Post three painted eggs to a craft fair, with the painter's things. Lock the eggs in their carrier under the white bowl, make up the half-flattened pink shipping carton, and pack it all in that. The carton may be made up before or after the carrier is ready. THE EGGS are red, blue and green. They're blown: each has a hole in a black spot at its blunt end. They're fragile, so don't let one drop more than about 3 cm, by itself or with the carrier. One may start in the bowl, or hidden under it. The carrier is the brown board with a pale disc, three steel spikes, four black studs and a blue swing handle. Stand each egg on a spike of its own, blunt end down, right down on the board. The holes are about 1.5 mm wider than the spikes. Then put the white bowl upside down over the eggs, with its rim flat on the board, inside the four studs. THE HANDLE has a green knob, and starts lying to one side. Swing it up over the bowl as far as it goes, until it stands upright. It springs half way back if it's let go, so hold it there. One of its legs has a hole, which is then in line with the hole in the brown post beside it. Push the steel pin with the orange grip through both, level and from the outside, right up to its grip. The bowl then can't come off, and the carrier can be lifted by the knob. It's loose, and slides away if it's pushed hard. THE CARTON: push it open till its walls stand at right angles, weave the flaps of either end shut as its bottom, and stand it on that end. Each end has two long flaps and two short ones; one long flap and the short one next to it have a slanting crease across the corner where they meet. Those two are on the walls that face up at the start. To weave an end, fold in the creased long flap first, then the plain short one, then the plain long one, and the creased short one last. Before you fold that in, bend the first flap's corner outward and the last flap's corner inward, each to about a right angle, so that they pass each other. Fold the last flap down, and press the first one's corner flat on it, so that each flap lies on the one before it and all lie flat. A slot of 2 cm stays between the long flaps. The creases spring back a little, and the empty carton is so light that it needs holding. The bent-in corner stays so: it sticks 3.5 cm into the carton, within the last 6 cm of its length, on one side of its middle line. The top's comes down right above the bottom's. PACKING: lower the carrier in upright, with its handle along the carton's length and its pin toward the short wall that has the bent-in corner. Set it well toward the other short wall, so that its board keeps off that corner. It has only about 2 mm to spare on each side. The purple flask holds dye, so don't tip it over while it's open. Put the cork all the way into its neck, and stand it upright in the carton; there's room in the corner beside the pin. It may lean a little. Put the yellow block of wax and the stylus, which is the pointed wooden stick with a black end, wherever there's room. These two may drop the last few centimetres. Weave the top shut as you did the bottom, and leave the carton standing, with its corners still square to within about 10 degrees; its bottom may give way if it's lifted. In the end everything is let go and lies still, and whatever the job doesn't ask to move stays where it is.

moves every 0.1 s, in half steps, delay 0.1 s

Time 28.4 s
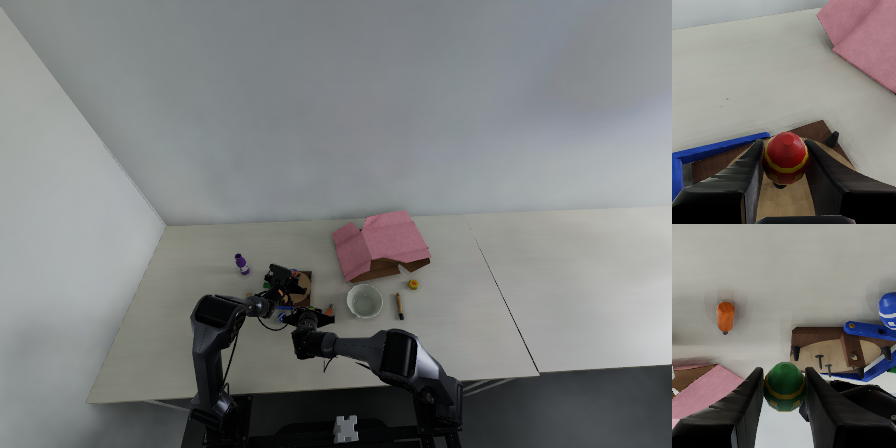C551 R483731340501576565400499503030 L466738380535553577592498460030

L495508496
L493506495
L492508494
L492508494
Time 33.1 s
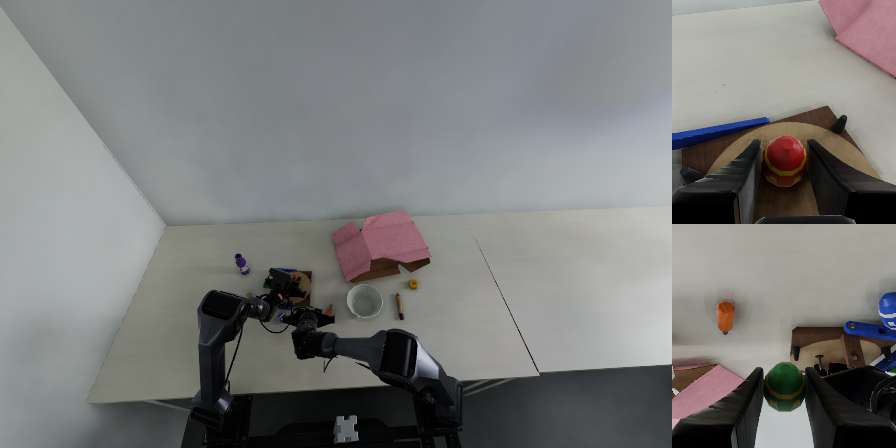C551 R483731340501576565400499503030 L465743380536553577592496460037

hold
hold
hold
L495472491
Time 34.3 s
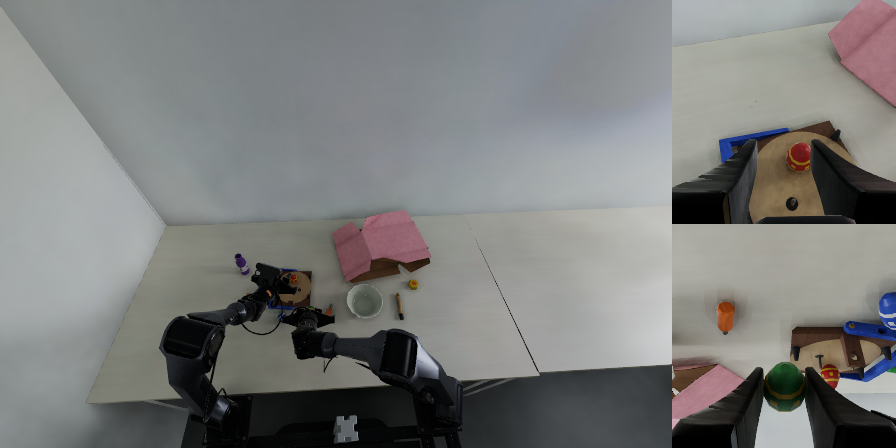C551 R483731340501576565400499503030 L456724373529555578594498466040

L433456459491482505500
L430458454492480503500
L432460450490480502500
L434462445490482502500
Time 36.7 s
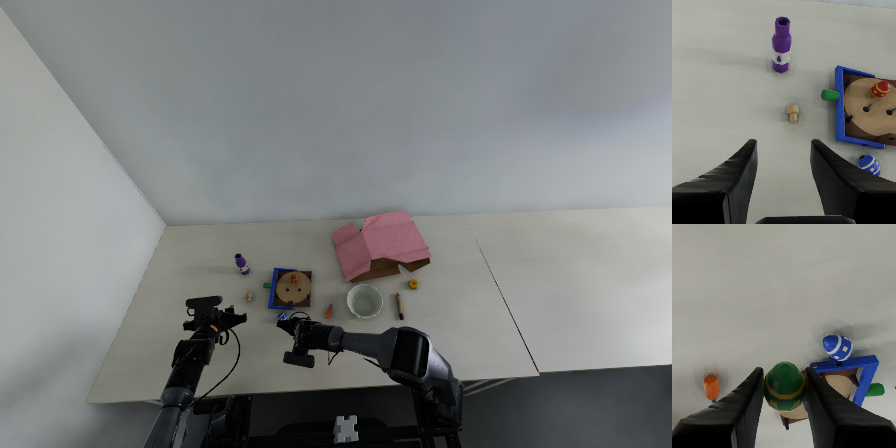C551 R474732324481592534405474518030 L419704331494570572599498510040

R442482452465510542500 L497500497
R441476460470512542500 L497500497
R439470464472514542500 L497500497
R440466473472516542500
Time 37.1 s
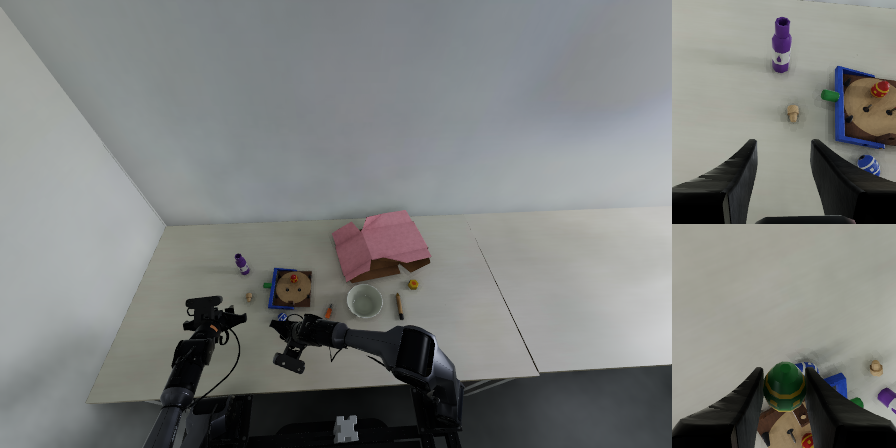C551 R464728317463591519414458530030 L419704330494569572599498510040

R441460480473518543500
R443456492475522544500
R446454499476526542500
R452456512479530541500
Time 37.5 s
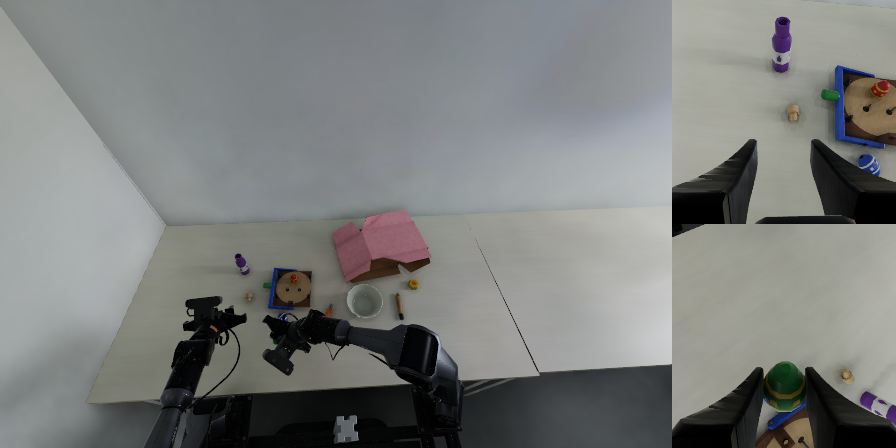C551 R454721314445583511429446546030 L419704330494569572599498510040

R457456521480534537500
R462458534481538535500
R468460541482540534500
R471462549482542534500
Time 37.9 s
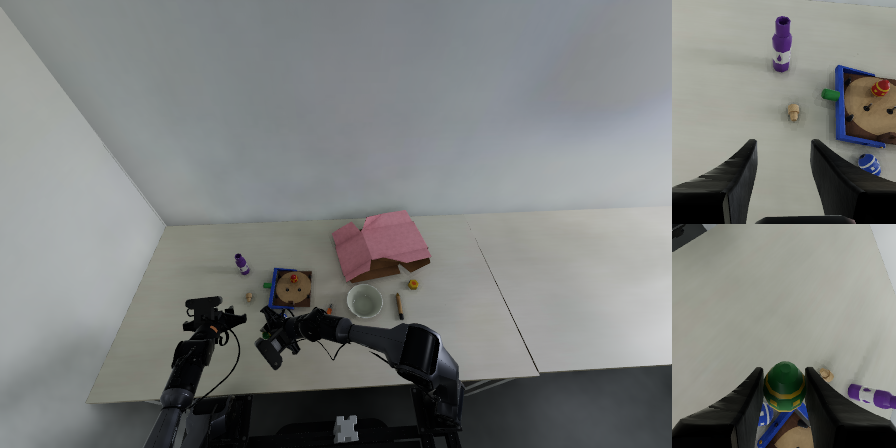C551 R448715316434574513446441560030 L419704330494570572599498510040

R473464554482544534500
R478470558481546531500
R482474560481546531500
R483480562481546531500
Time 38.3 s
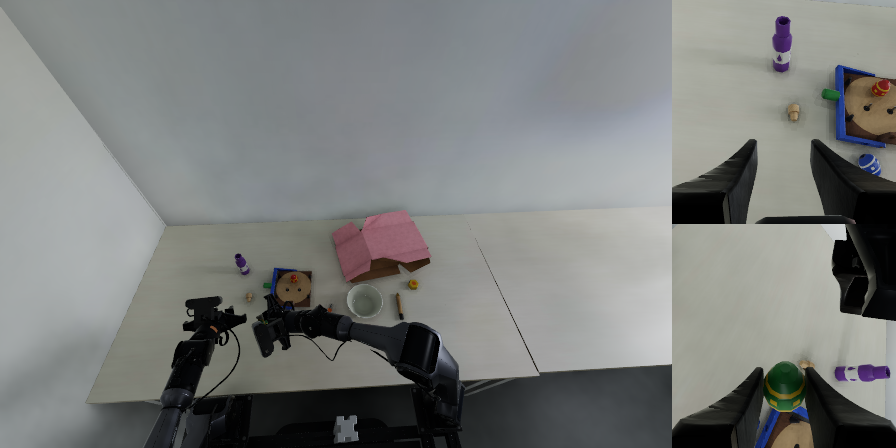C551 R444709325426564523474442577030 L419704330494570572599499510040

R483480562481544531500
R486484555482540527500
R488486549486534524500
R491490542487528521500
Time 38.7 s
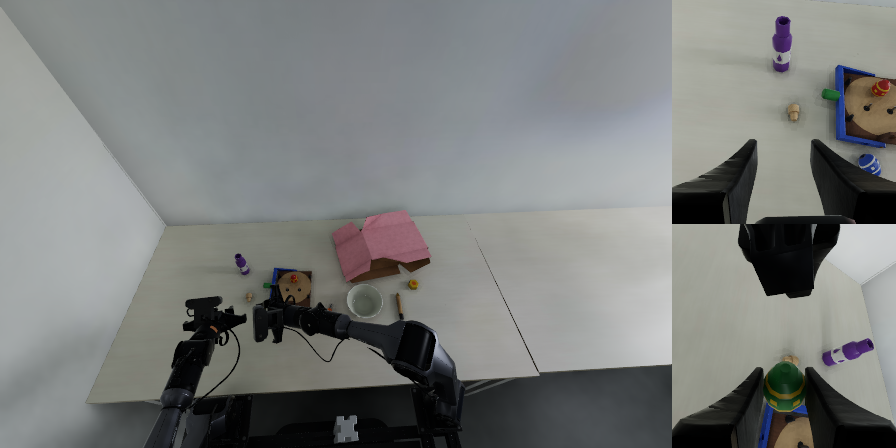C551 R442706332424557531495447585030 L419704330494570572599499510040

R492492540490526520500
R492494544486530522500
R491494553484534528500
R491494559480538533500
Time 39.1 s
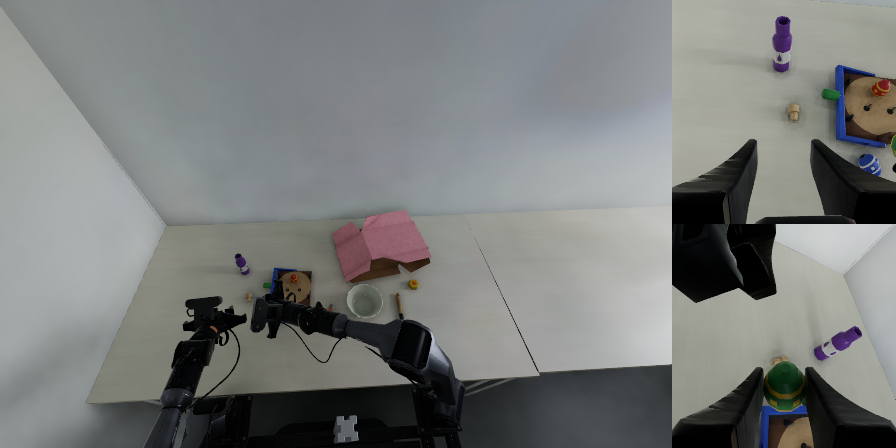C551 R441705337424552537512455588030 L419704330494570572599499510040

R490494561481538535500
R493498560481538535500
R493500560483538536500
R498506562483538536500
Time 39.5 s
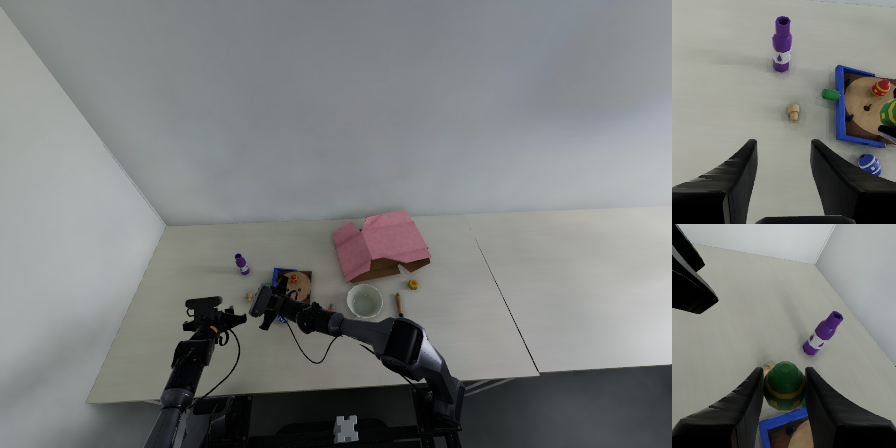C551 R440705346424544548538471588030 L419704330494570572599499510040

R504512564481540535500
R513524568481544531500
R519530569482546527500
R533542568485548522500
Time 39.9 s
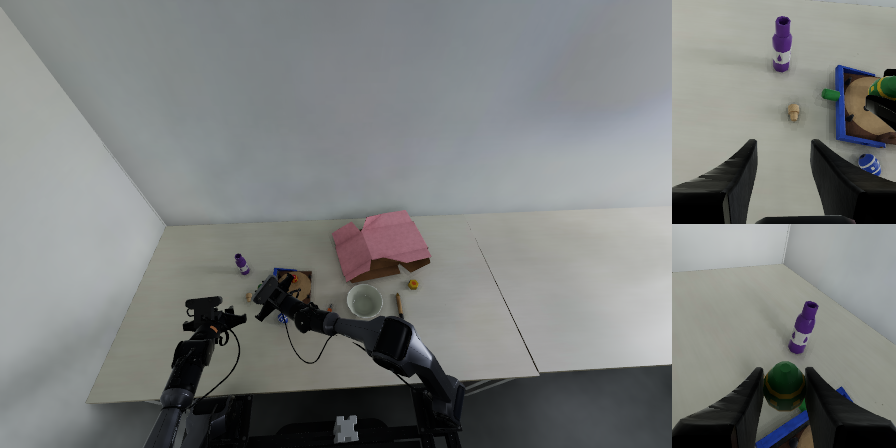C551 R441709354428539557557487581030 L419704330494570572599499510040

R542552567486550518500
R533538551492536510500
R538542544493534506500
R540544540492534503500
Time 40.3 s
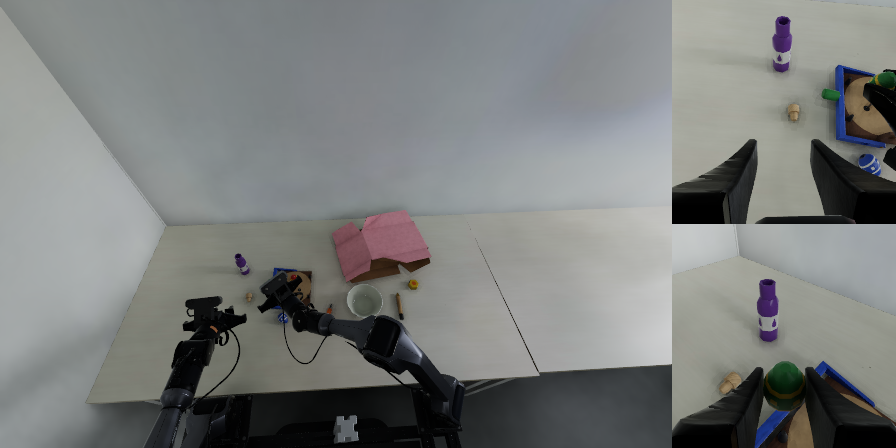C551 R446717363439540569575499566030 L419704330494570572599499510040

R540544538493534501500
R535548530496528500500
R529544523498520499500
R523538518501516498500
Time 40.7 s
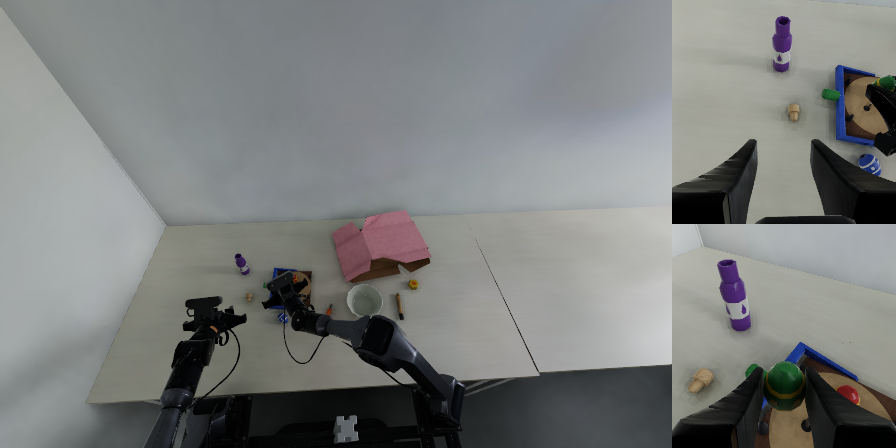C551 R452724367450544575584503555030 L419704330494570572599499510040

R517532516500514500500
R515526515500512500500
R514520512502510501500
R514516512502510501500
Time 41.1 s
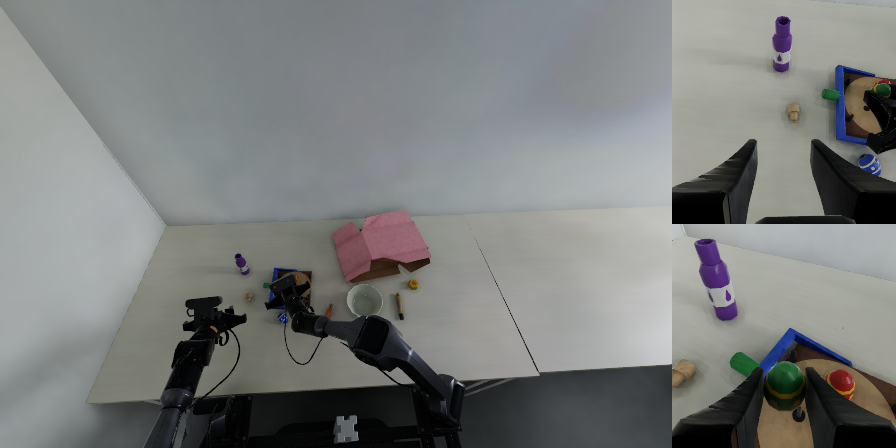C551 R454730368454546576586503551030 L419704330494570572599499510040

R514516512502510501500
R514516512503510499500
R512516512502510501500
R511510511502508501500
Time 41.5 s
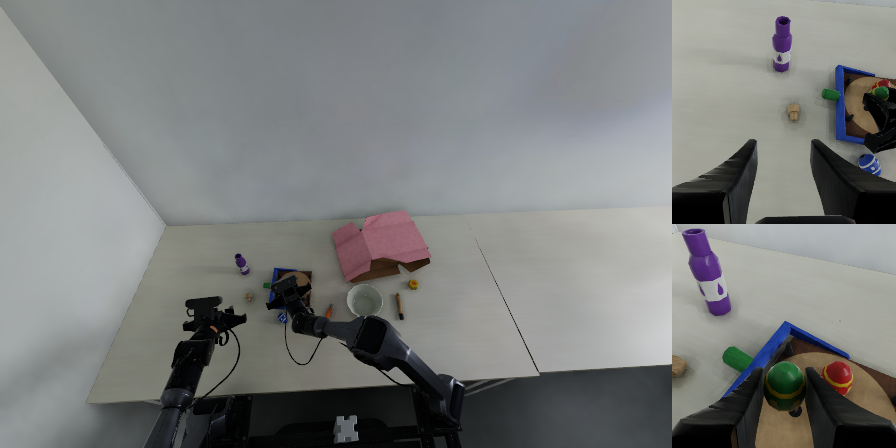C551 R455733369456546577588503548030 L419704330494570572599499510040

R509504510502506501500
R509500510504506500500
R507500509504506500500
R508500508504506500500
R508500508
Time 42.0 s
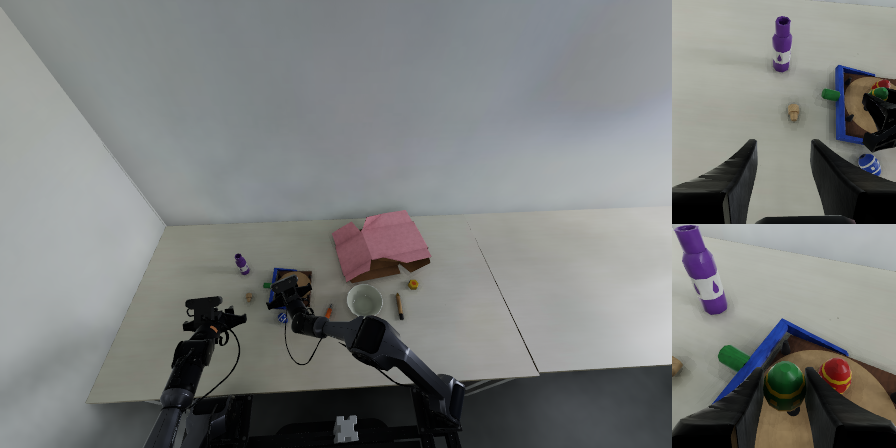C551 R455733369457546577588504547030 L419704330494570572599499510040

R508500508
R506500507
R506500507
R507502505
R507502505
R508502506
R507502505
R507502505
R507502505
R507502505
R507502505
R505502504
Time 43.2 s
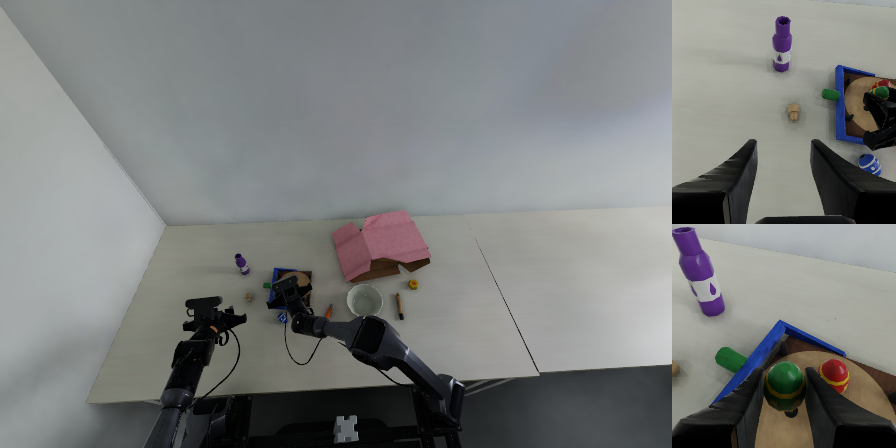C551 R456733370458546578589504546030 L419704330494570572599499510040

hold
hold
hold
hold
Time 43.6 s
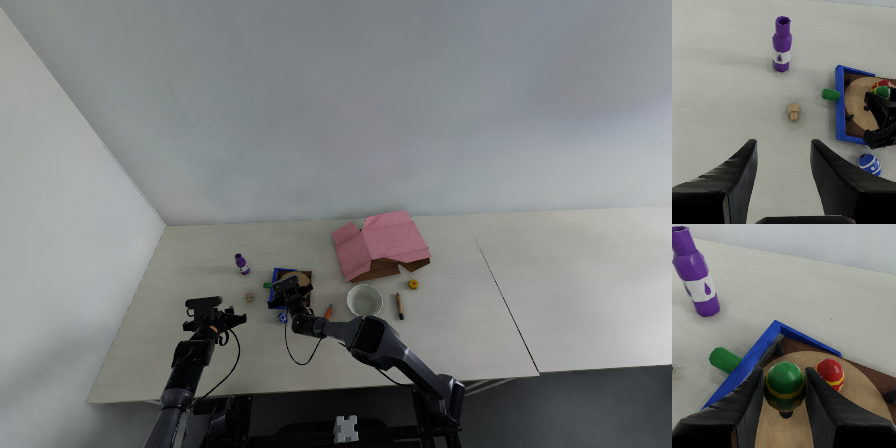C551 R456734371459545579589503545030 L419704330494570572599499510040

R499504502498500499500
R501510503
R501516503
R501514503
R499508502
hold
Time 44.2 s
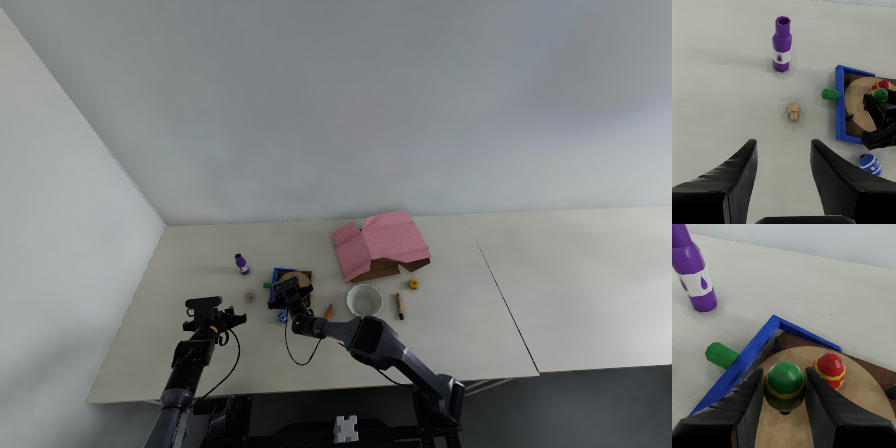C551 R457736371459546579589502545030 L419704330494570572599499510040

hold
hold
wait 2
R501506503
R499512502
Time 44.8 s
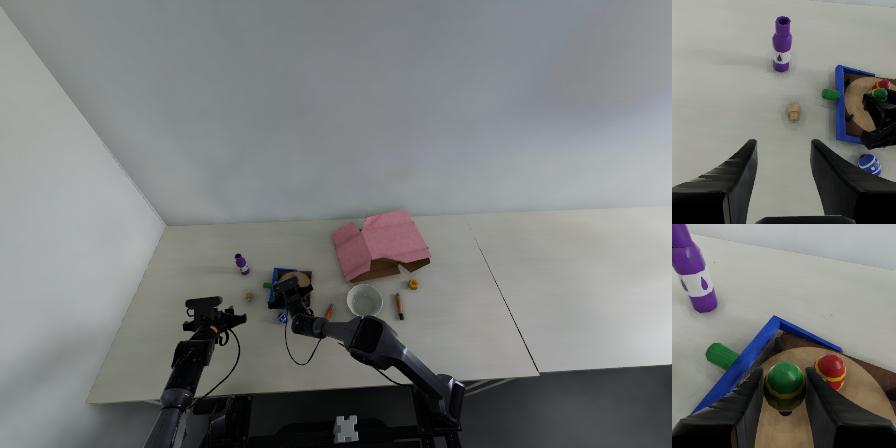C551 R457736371459546579589502545030 L419704330494570572599499510040

R500514500
R500518500
R500518500
R501520498
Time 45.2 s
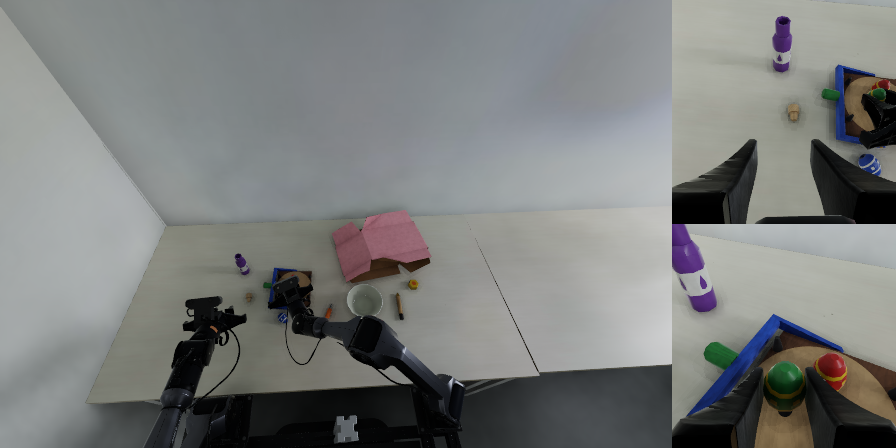C551 R456736371459545579589503545030 L419704330494570572599499510040

R500500500500500500500
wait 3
R503502497
R504500495
R504500495
R504500495
R504502495
R504502495
R502500494
R502500494
R502500494
R502500494
R502500496
R502500496
R502498496
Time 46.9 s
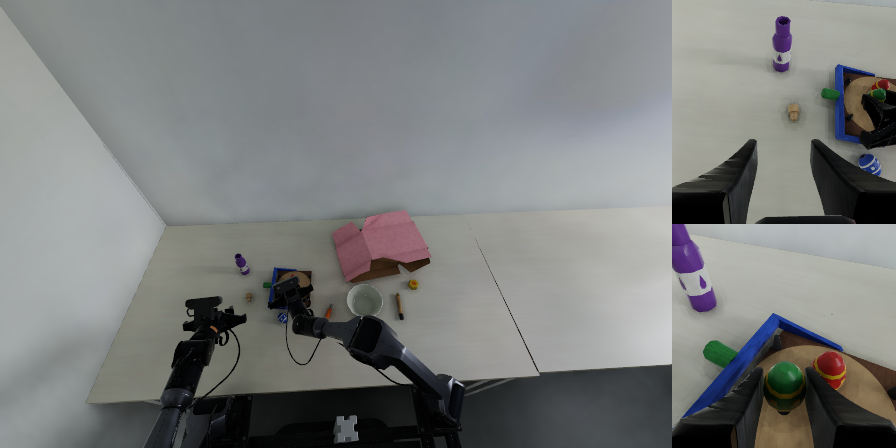C551 R457737371459545579589503545030 L419704330494570572599499510040

R502498496
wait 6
R500506500
R500512500
R500516500
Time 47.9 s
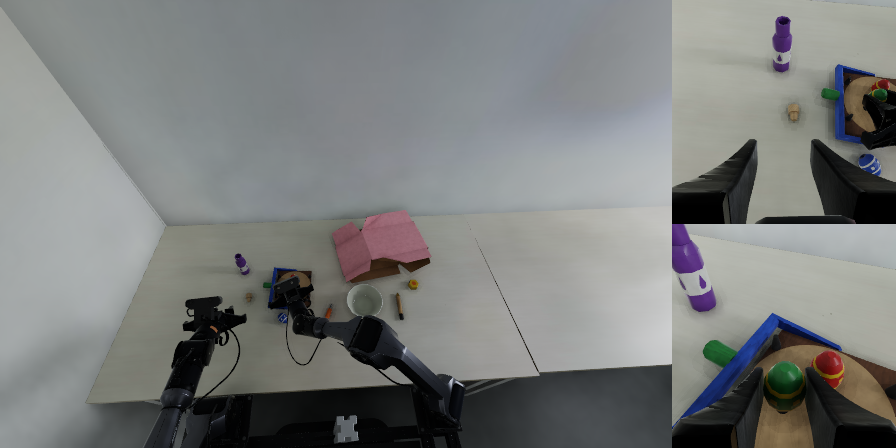C551 R457736371459545579589503545030 L419704330494570572599499510040

R500520500
R500526500
R502526501
R502532501
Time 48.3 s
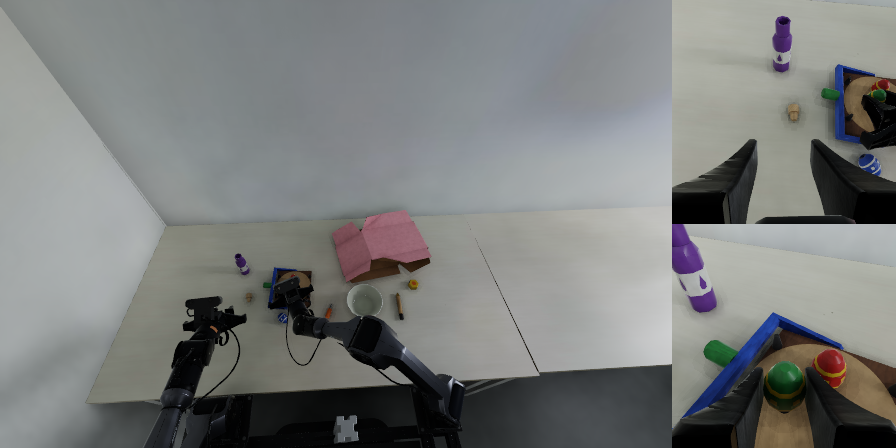C551 R457738371458545579589504545030 L419704330494570572599499510040

R501532503
R501526503
R501520503
R499516502
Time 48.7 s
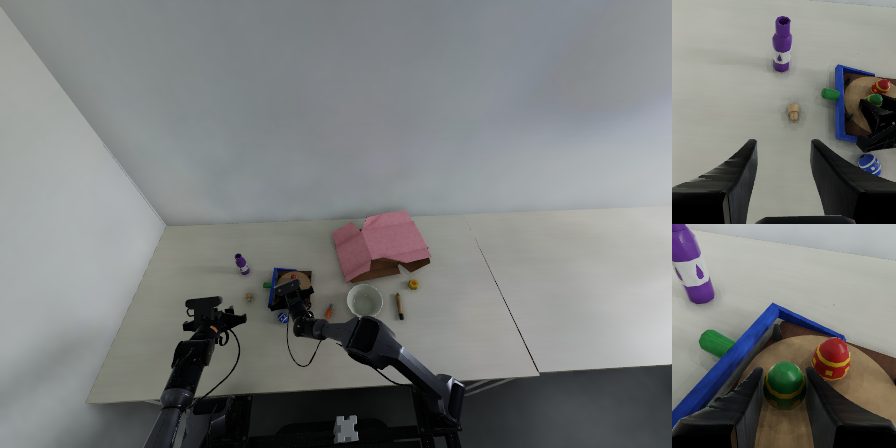C551 R457740371458545579589504545030 L419704330494570572599499510040

R500518500
R500516500
R499516502
R499518502
R500518500
R500518500
R500518500
R500518500
R500518500
R500500500500500500500
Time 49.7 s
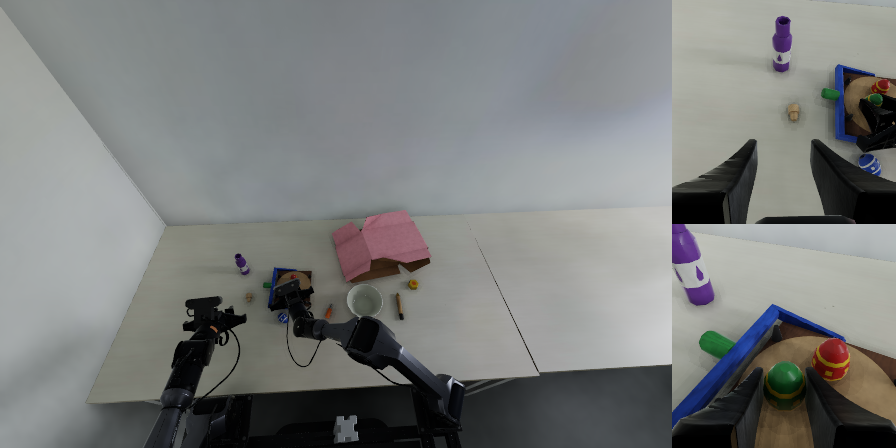C551 R457740371459544580589504545030 L419704330494570572599499510040

hold
hold
hold
R500504500500500500514
R500502500500500500510
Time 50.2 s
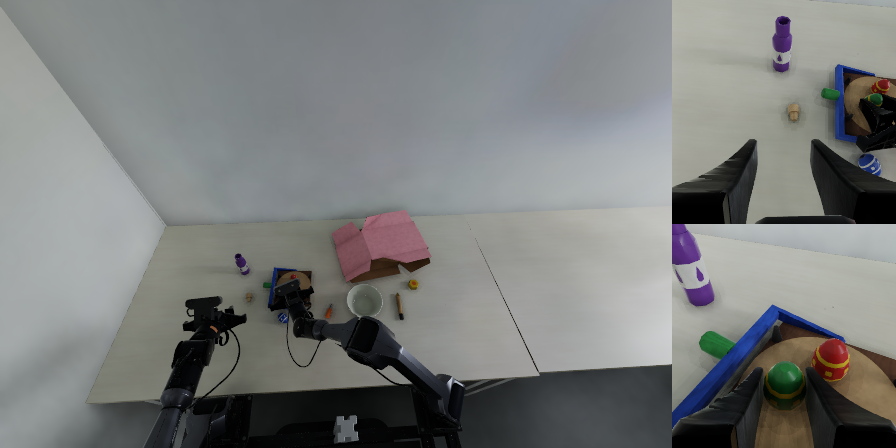C551 R457740371459544580589504545032 L419704330494570572599499510040

R500502500500500500505
hold
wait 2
R508468486
R514432471
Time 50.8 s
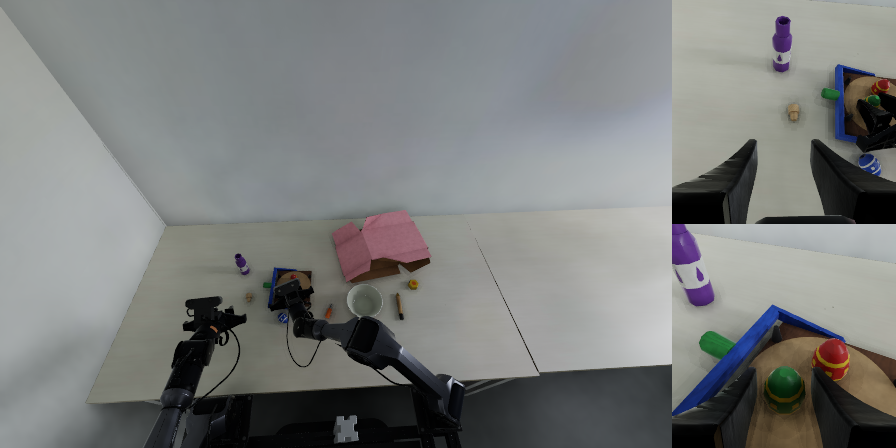C551 R457740371459544580589503545040 L419704330494570572599499510040

R518414447498492499500
R513406427498484499500
R509442415499476497500
R505482409498472495500
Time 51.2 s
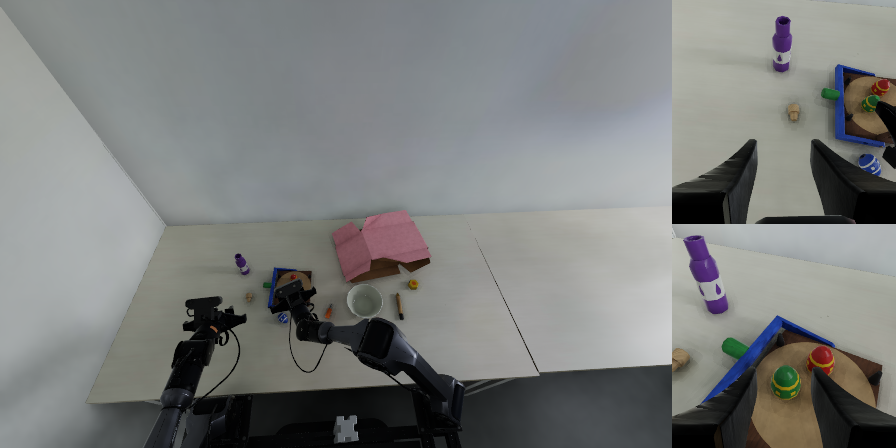C551 R460728363456545578588504548040 L419704330494570572599499510040

R501504418497474497500
R501520420494474498500
R500524426496476498500
R502524434498478499500
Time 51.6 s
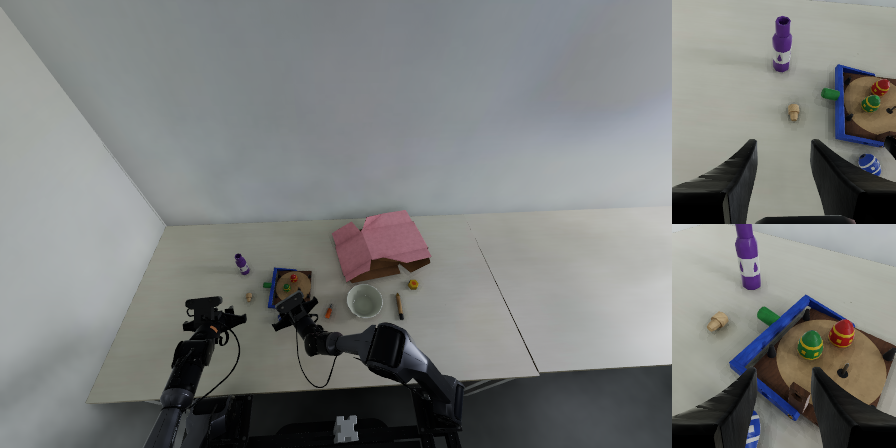C551 R460731348446549568579502561040 L419704330494570572599499510040

R499512454500484500500
R500508470501488503500
R498504478503492503500
R499508480503494503500
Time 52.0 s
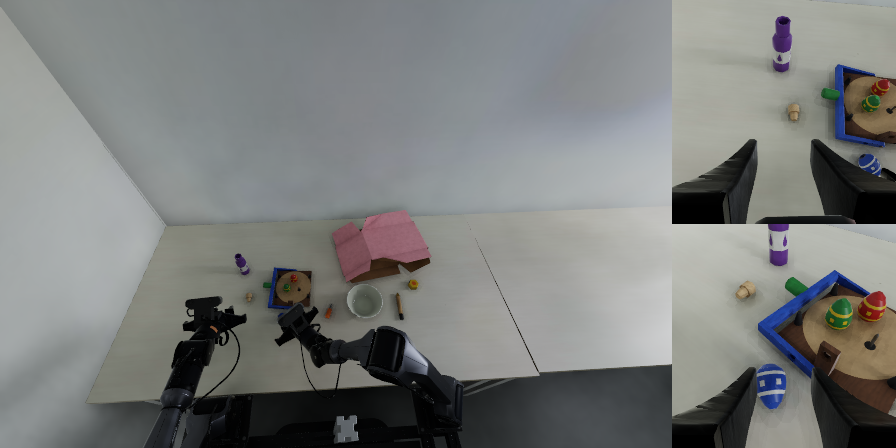C551 R460736340440550563573502568040 L419704330494570572599499510040

R503510482501494503500
R502512484
R504510486502496501500
R503508488503496499500
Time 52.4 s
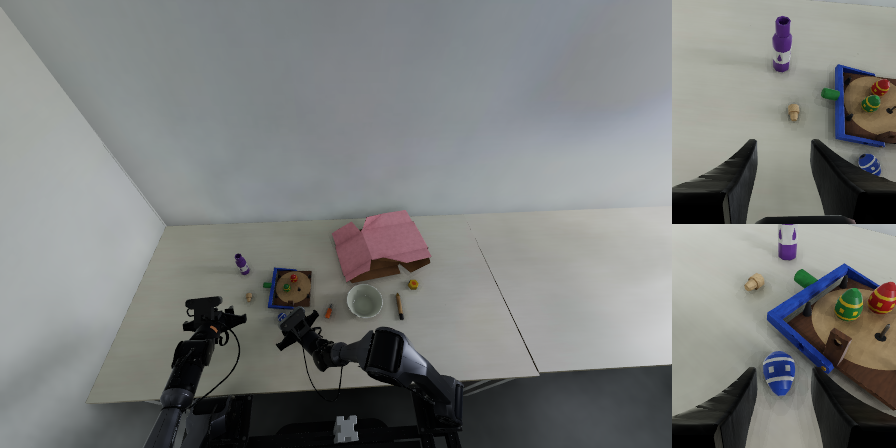C551 R460738337438550561571503570040 L419704330494570572599499510040

R502508490
R502508490502496501500
R501506492
R502500494
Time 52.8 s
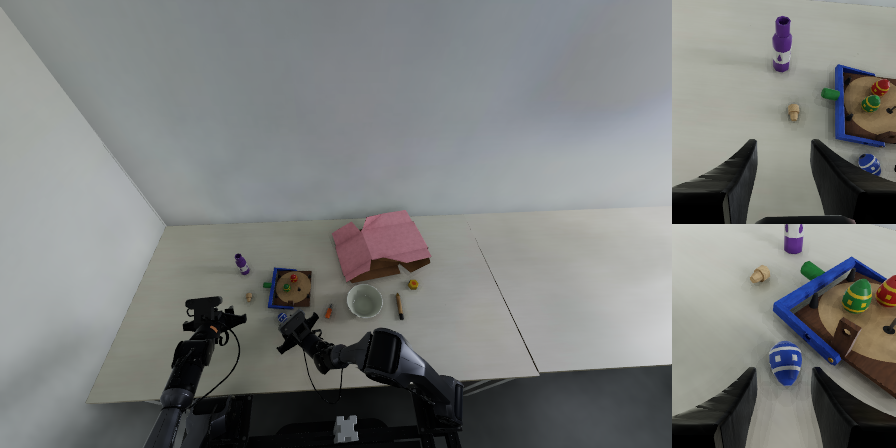C551 R460740336438551559570502572040 L419704330494570572599499510040

R503496499
R502494501
R502494501
R502494501
R502494501
R502494501
R502494501
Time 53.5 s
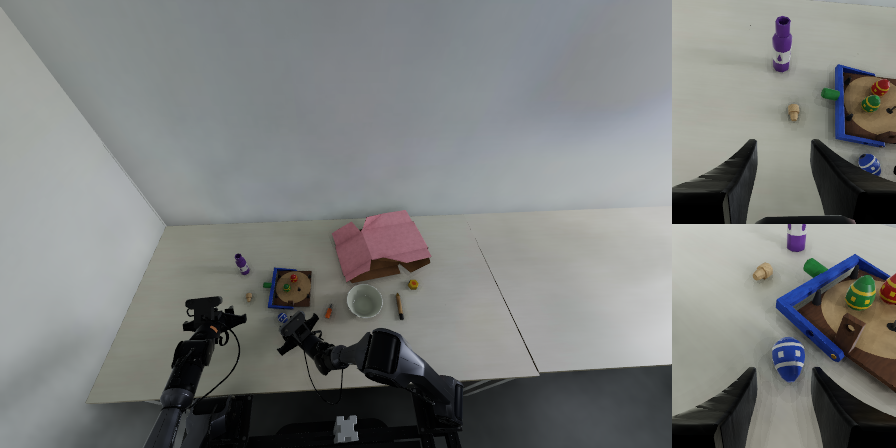C551 R460741335437551559569503572040 L419704330494570572599499510040

R502496501
R501496503
hold
hold
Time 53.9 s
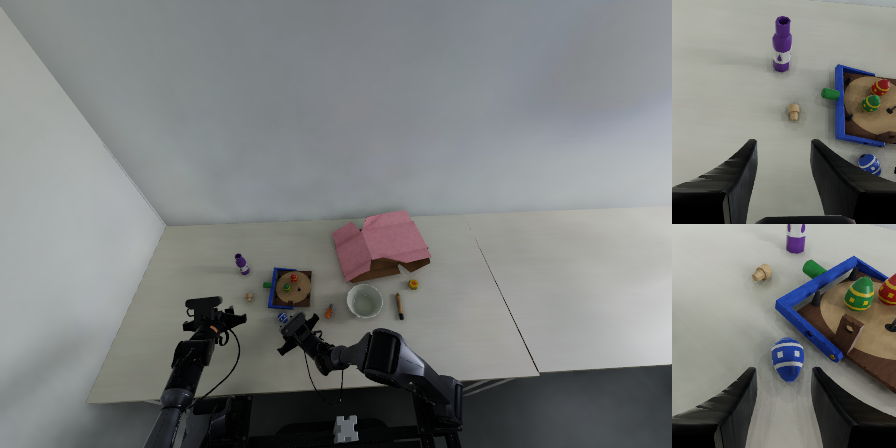C551 R460740335437550559569502572040 L419704330494570572599499510040

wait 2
R492504514500496500508
R486512524500492500508
R479516530500492500500
R484512524
R482510517
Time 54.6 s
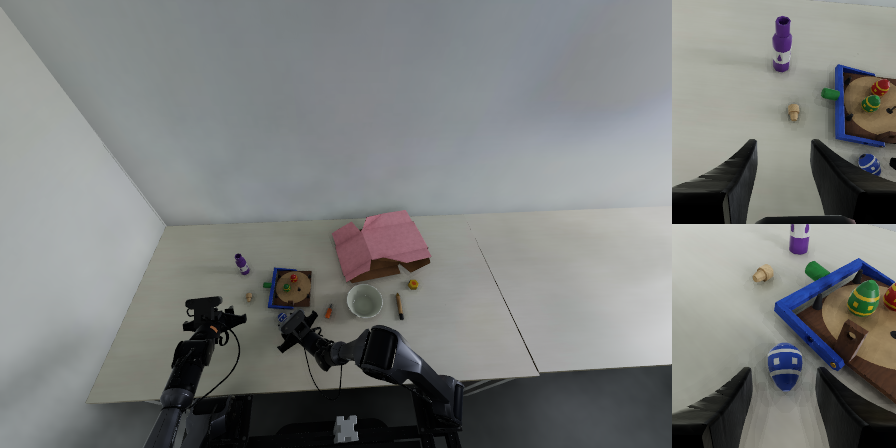C551 R459742338435549558567501574048 L419704330494570572599499510040

R481510514
R481510516
R482512517
R485510515
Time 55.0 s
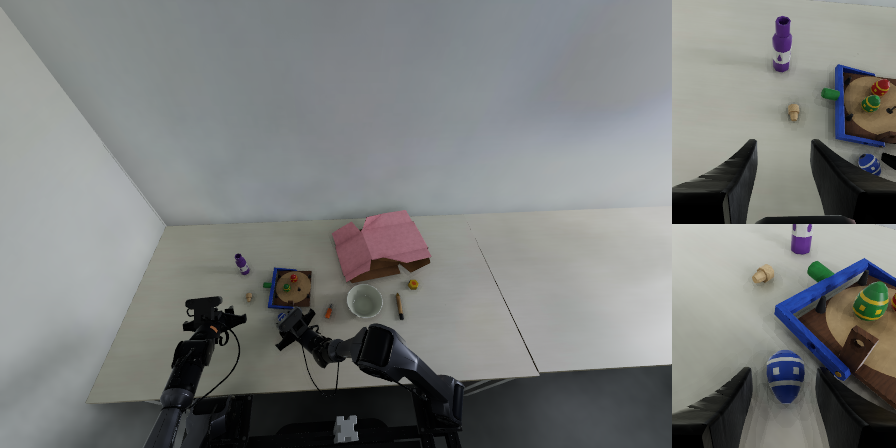C551 R456743340434549557566502575048 L419704330494570572599499510040

R485510515498498499500
R486508514
R489506511
R492504508
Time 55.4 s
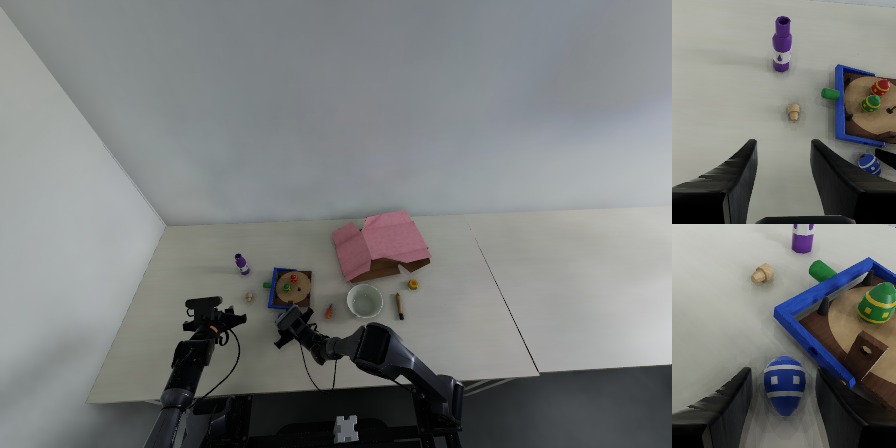C551 R455745341434549557566501575048 L419704330494570572599499510040

R496502505
R496502505
R497502503
R497500503
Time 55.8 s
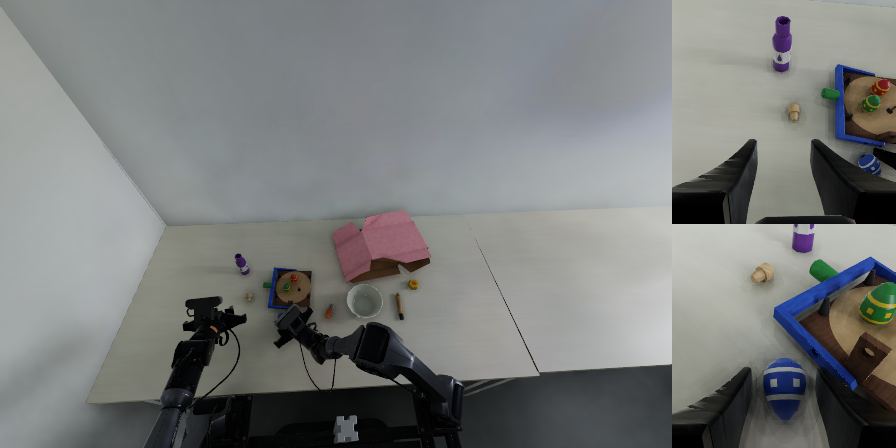C551 R454745342434550556566502575048 L419704330494570572599499510040

hold
hold
hold
R497500503
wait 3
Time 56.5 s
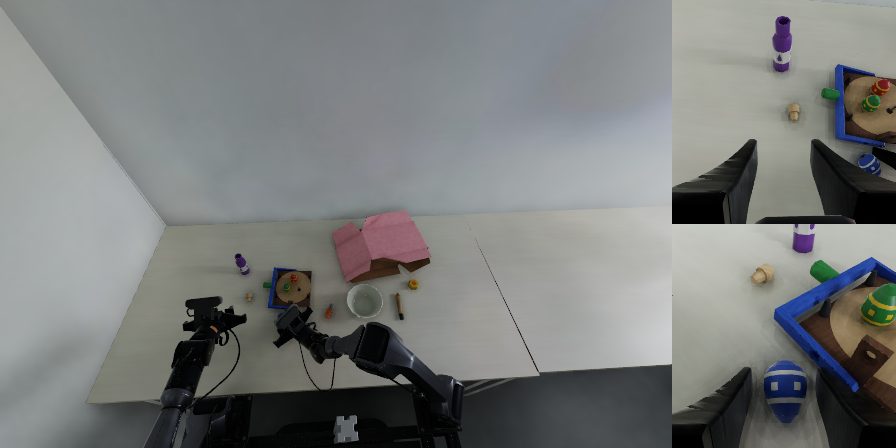C551 R454745342434550556566502575048 L419704330494570572599499510040

hold
R502500501500500500495
R502500501500500500495
R500500500500500500491
R500500500500500500491
R500500500500500500491
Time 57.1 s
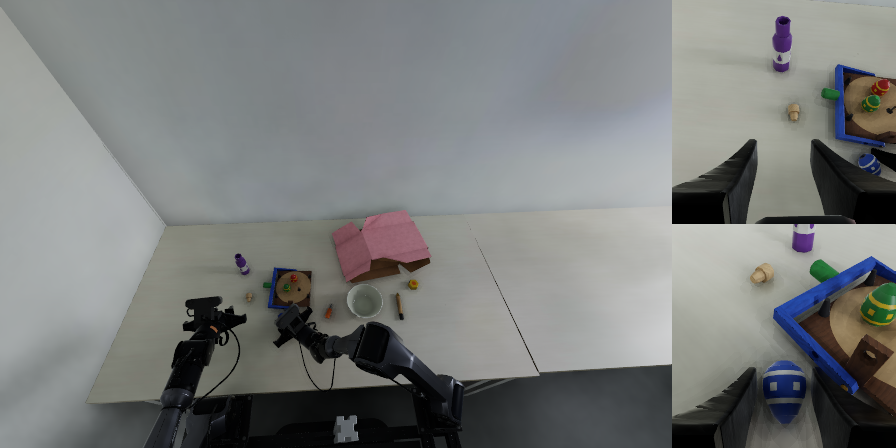C551 R454745342434550556566502575036 L419704330494570572599499510040

R500500500500500500491
R500500500500500500491
R500500500500500500491
R500500500500500500495
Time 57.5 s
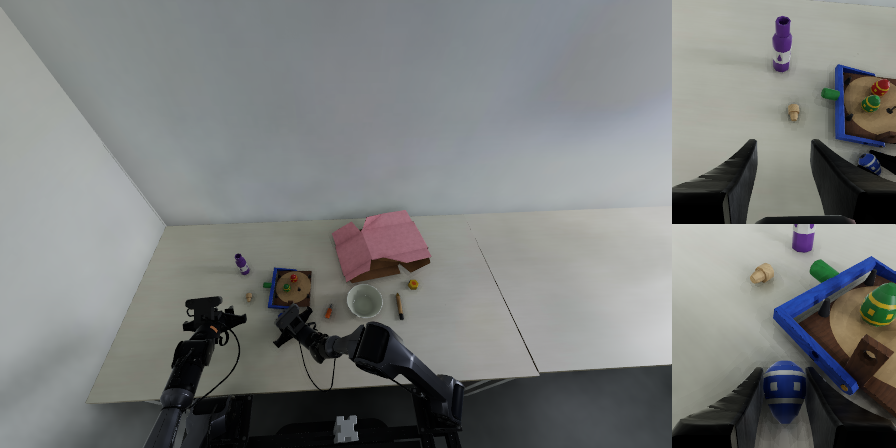C551 R454745342434550556566502575030 L419704330494570572599499510040

R500500500500500500495
R500500500500500500495
R500500500500500500505
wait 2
R502458505496504505500
R502416510492508508500
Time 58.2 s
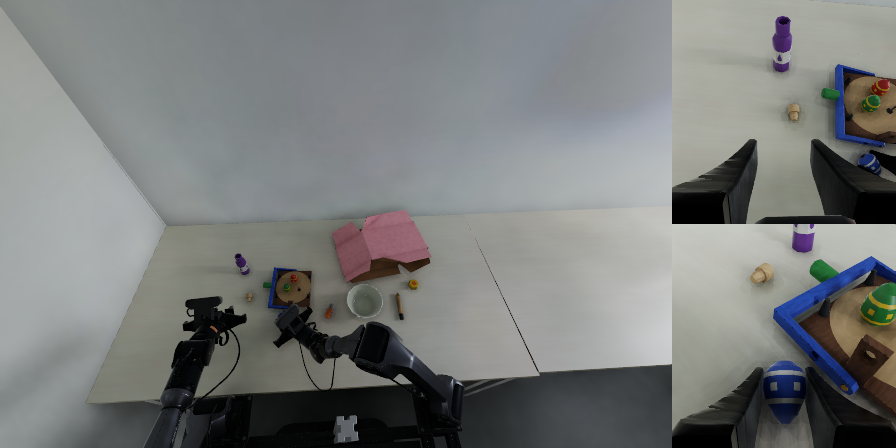C551 R454745342434550556566502575030 L419704330494570572599499510040

R505396519484516517500
R509398530479522526500
R512414533474524531500
R512422533472526532500
